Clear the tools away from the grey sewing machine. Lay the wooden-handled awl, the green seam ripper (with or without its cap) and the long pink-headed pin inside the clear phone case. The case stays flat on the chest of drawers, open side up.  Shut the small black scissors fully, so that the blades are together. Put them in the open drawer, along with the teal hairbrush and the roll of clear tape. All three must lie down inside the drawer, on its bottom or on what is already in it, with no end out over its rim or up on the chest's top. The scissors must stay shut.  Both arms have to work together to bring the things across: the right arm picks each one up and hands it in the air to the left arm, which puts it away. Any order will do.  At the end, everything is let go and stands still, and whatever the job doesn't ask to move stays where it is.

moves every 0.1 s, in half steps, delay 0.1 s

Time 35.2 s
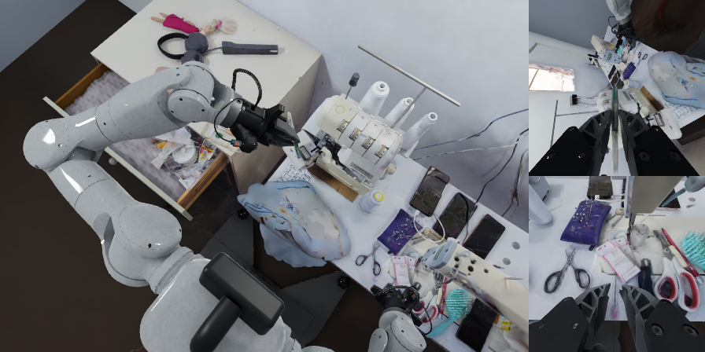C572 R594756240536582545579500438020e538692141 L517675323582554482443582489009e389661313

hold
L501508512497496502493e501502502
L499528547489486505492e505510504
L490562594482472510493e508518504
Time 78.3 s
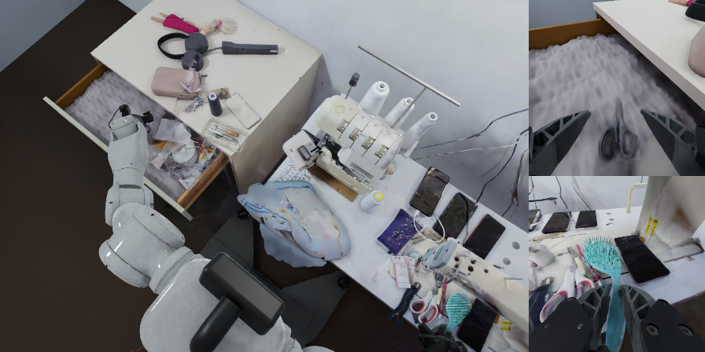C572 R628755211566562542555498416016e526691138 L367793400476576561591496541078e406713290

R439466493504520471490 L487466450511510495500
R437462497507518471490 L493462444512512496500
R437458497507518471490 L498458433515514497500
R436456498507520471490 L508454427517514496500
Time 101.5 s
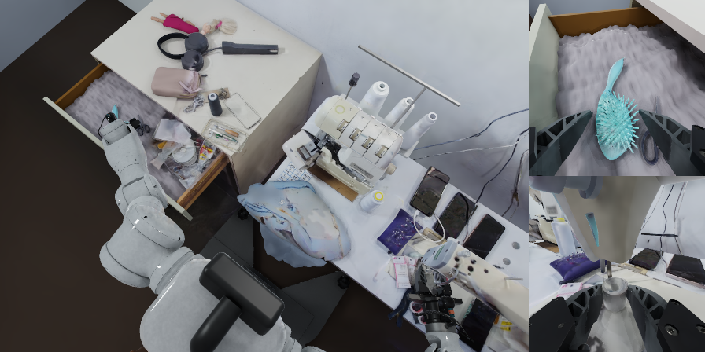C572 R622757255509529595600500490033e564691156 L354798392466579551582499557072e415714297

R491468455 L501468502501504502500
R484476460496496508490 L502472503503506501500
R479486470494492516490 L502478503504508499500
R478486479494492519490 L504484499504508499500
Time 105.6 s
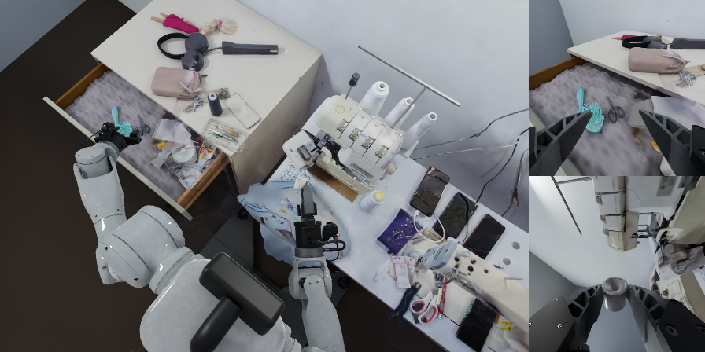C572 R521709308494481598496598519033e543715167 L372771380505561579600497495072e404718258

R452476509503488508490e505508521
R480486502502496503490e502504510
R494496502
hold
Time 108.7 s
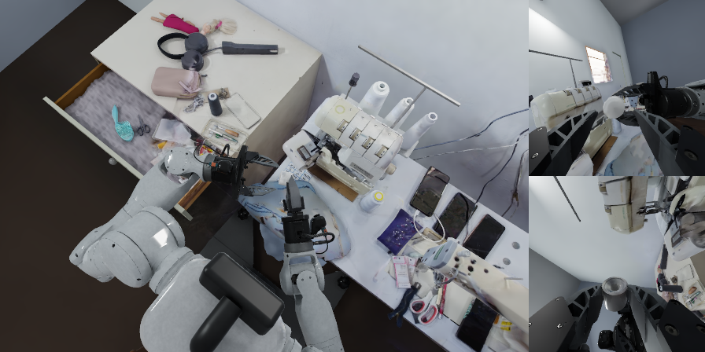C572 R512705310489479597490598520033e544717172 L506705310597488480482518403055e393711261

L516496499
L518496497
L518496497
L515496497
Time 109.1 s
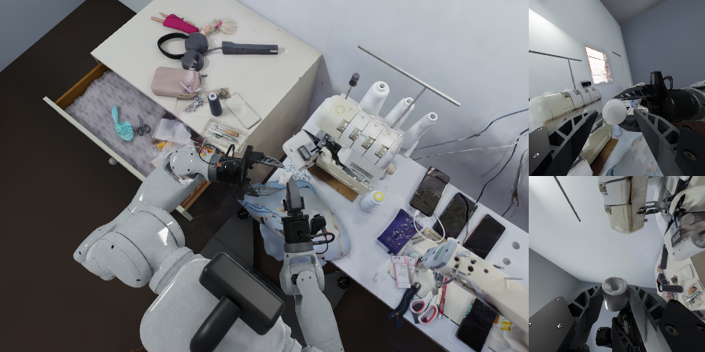C572 R512705310489479597490598520033e544717172 L510704310597487480482518403055e395712262

L512498499
L510498498
L512498499
L512498499
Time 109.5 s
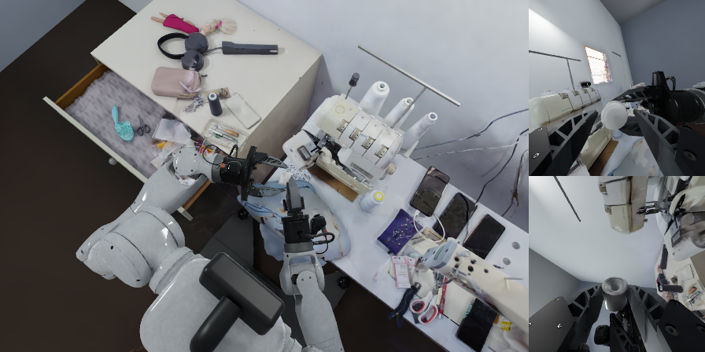C572 R512705310489479597490598520033e544717172 L512704309597487480482518403055e396713263

L507498500
L504498499
hold
hold
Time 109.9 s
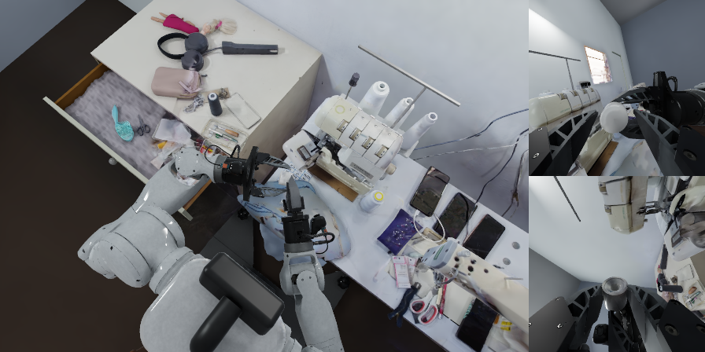C572 R512705310489479597490598520033e544717172 L513704309597487480482518403055e396713263

hold
L501500502500500500460
L501500502500500500460
L500500500500500500460
L499500498500500500467
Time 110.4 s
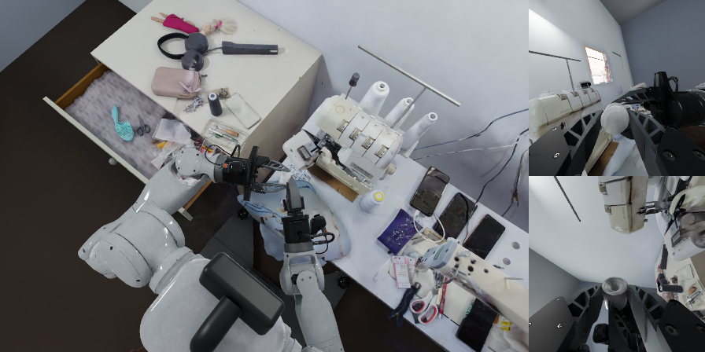C572 R512705310489479597490598520033e544717172 L513704309597487480482518403034e397714263

L500500500500500500468
L500500500500500500468
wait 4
R500500500500500500538
R500500500500500500538
R500500500500500500532
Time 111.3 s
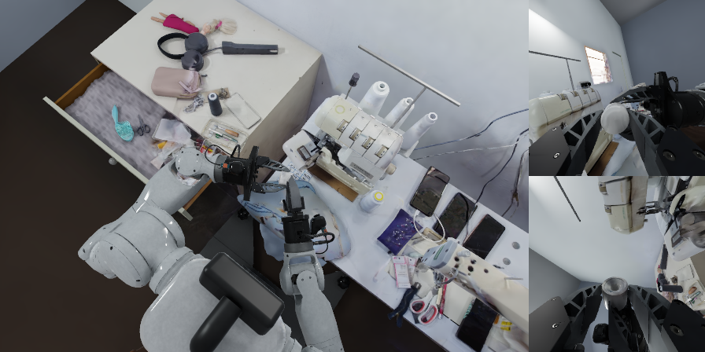C572 R512705310489479597490598520058e544717172 L513704309597487480482518403034e397714263

R500500500500500500511
hold
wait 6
L491494501
L481490504
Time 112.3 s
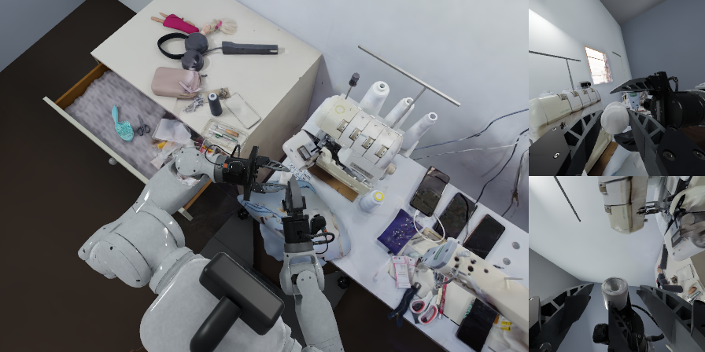C572 R512705310489479597490598520069e544717172 L513704309597487480482518403034e396713263

L466478514496494501490
L455470524494490502490
L449462538491480504490
L447458549486472507490
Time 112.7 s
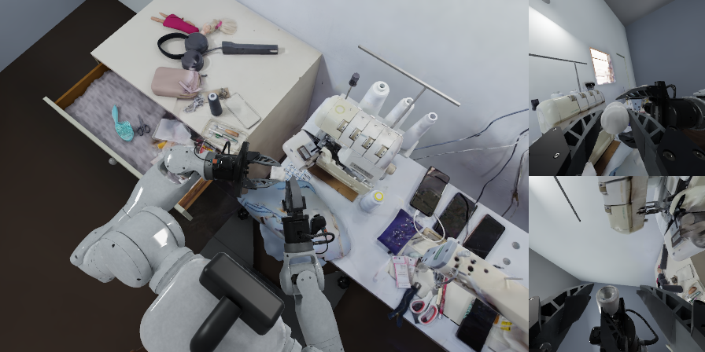C572 R512705310489479597490598520069e544717172 L505698314598488488489513401034e392710259

L451456556485468510490
L456456560486470515490
L462456558488472518490
L466458556491472518490
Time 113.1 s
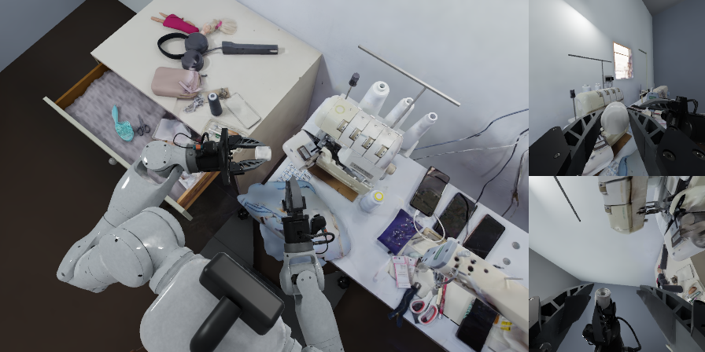C572 R512705310489479597490598520069e544717172 L496690326599498511511501401034e389706254

L480472531498482511490
L494488509502494503490
hold
hold
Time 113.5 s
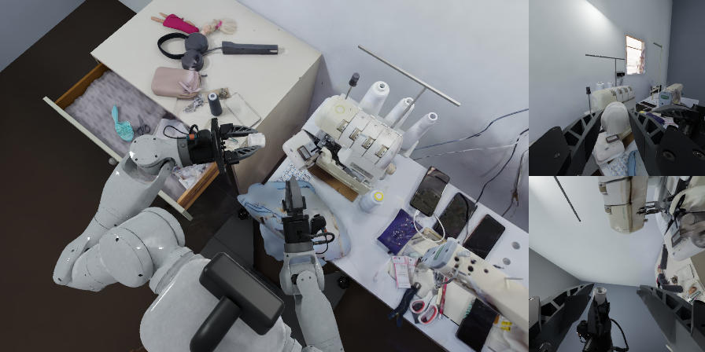C572 R512705310489479597490598520069e544717172 L494686330598503518518501402034e388705254

L498502508497498499490e499500503
L491508528493492500490e499500506
L479518558487484499490e498500511
L466530587483474500490e499502516
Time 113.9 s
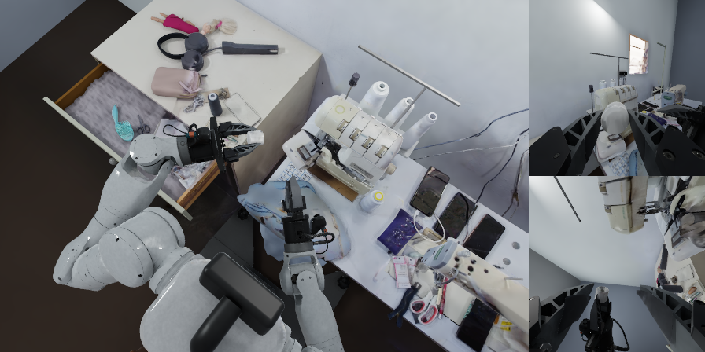C572 R512705310489479597490598520069e544717172 L492688335597503524524496403034e388705255

L451544612478466500490e499502520
L435558628471460501490e500502524
L416574641468454503490e499502527
L396590648465450505490e500500532
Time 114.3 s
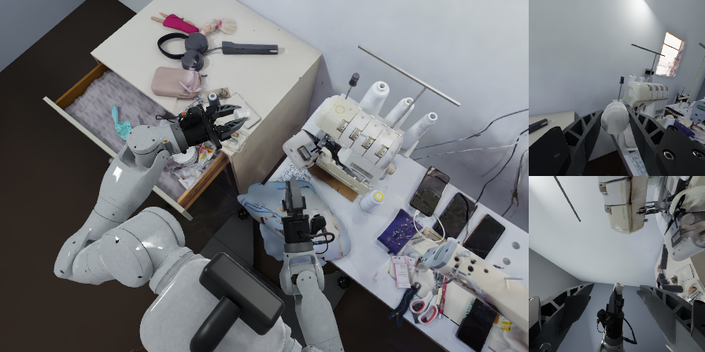C572 R512705310489479597490598520069e544717172 L479700361587512549550479416034e388705259

L377604646461446507490e500500534
L358618635460442509490e500498534
L341628618456440511490e500498534
L329638597453442513490e501496536
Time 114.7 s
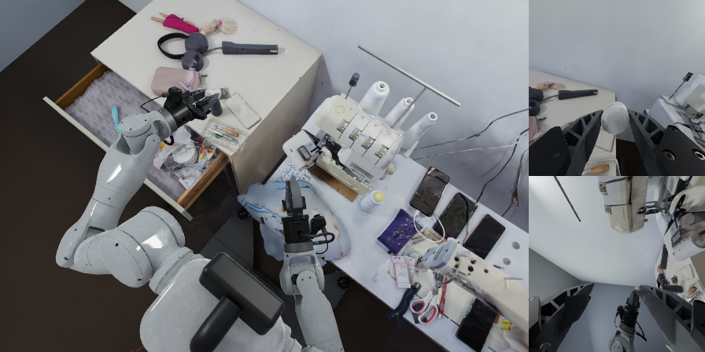C572 R512705310489479597490598520069e544717172 L455720386564531571577464447034e387705265

L322636573454444515490e500496539
L315634546454444515490e501494536
L316628518453446516490e501494536
L323618494453450516490e501492536
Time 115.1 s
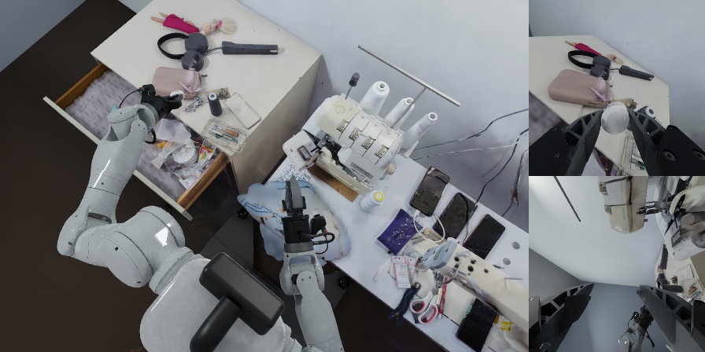C572 R512705310489479597490598520069e544717172 L418748398528562574593464495034e387704272

L336602475454454515490e500492534
L349590458456458514490e500492532
L366574447460462513490e501492529
L383560440462466512490e501492526
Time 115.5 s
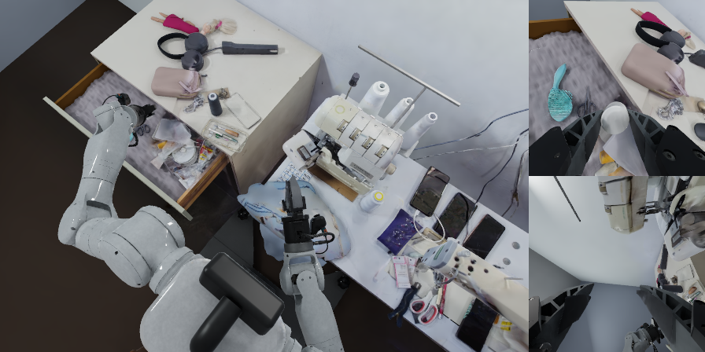C572 R512705310489479597490598520069e544717172 L382770390496586551590481539034e387702279

L403546441465472510490e502492523
L423532449473478507490e501492519
L441524453479482505490e500494514
L458516464483488504490e500496510
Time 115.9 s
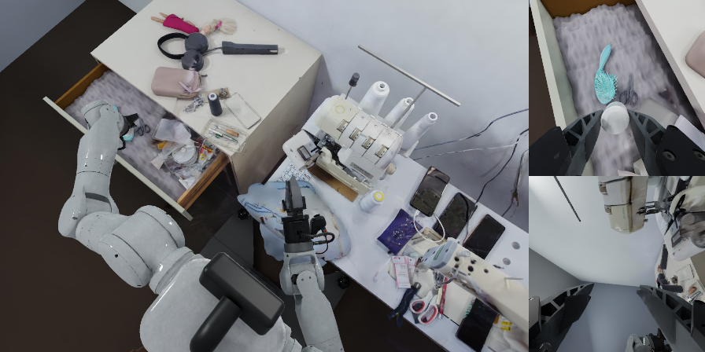C572 R512705310489479597490598520069e544717172 L365778378484594529583497556034e387701282

L477508482491494501490e500496507
L492502496e501498504
hold
hold
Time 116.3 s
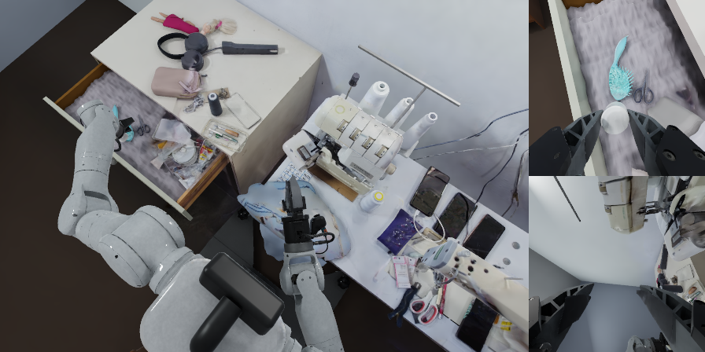C572 R512705310489479597490598520069e544717172 L362780375482595525582500558034e388701283

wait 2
L498526497
L495550493
L495556489
L497532492e492486510
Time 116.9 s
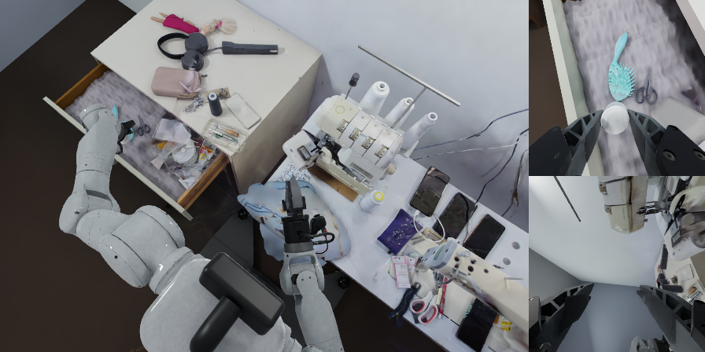C572 R512705310489479597490598520069e544717172 L361785375483595526582499558034e388701284

L497526495e491484511
L491526494
L493532490
L498522497
